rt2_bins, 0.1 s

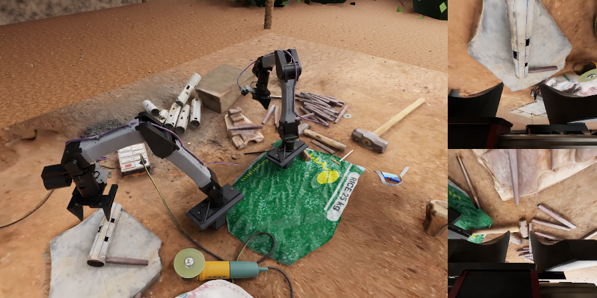R 280 -411 197, 2 10 -100, 74 -67 -5, 47. L 194 617 209, 7 -6 -100, -71 -71 -1, 86. Camera -538 734 966, 56 -56 -61, -71 -71 0

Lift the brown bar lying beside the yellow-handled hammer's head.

0 117 111 129 128 130 128 117 128 128 128 128 128 128 0
